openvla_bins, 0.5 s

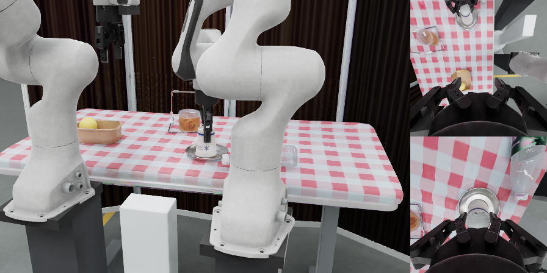R 4 -5 1346, -1 94 33, 8 33 -94, 58. L -285 -238 1278, -1 95 30, -26 29 -92, 85. Camera 518, 0 -94 -34

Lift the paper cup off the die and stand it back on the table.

134 77 116 128 128 128 174 128 128 128 128 128 128 255
